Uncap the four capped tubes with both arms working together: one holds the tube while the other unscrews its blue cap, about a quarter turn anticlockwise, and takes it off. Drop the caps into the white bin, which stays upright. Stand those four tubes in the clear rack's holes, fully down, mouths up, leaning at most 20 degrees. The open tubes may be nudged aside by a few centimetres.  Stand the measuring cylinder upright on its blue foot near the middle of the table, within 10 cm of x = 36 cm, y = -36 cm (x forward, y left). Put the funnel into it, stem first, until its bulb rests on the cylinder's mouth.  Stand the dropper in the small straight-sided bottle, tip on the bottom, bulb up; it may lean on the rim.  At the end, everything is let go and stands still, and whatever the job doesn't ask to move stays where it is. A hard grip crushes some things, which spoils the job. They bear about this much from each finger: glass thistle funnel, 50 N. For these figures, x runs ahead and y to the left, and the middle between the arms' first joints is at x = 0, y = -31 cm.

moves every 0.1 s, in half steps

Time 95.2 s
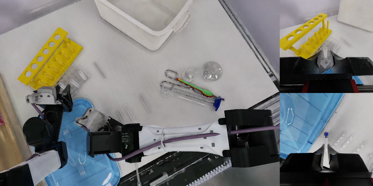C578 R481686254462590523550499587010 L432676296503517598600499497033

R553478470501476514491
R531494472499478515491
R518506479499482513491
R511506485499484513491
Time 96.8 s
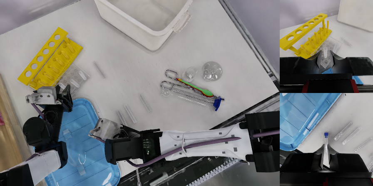C578 R490688249457589517536500593010 L432676296503517598600499497033

R502508500
R502504500
hold
hold
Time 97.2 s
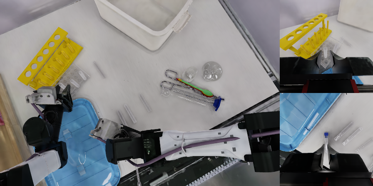C578 R490689248456588517536500593010 L432676296503517598600499497033

hold
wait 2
R500500500500500498521
R500500500500500498521
R500500500502500498519
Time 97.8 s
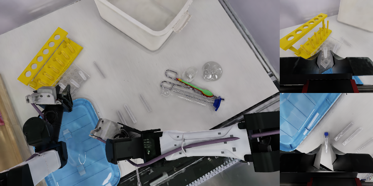C578 R490689248456588517536500593029 L432676296503517598600499497033

hold
hold
hold
R498496502
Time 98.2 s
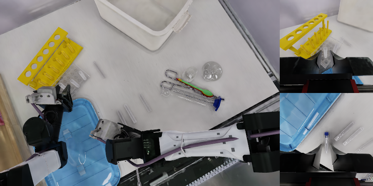C578 R491689248457589516536500593030 L432676296503517598600499497033

R498494502
R498496502
R508462498
R515430494498500500500
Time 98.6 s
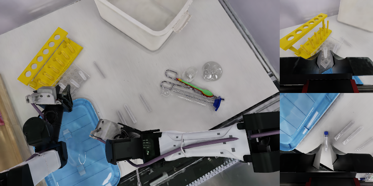C578 R491689248458589517536499593030 L432676296503517598600499497033

R493430504498502500500
R466436514495502503500
R451460519494502501500
R462486521493502495500
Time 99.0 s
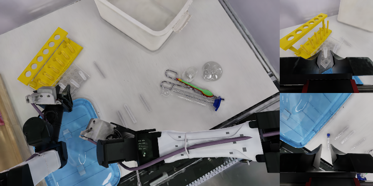C578 R485678248456588516535501594030 L432676296503517598600499497033

R477508524493502489500
R489510517494500491500
R490506510495500495500
R490506509
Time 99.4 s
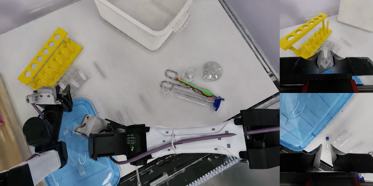C578 R483680250460590515535500594030 L432676296503517598600499497033

R486508509495502497500
R486512511495502497500
R485512514495502497500
R489510513
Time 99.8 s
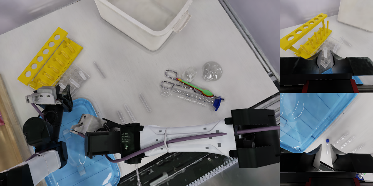C578 R481682251462591514535500594030 L432676296503517598600499497033

R492504510
R494500508
R495498507
R495496507
R497498507
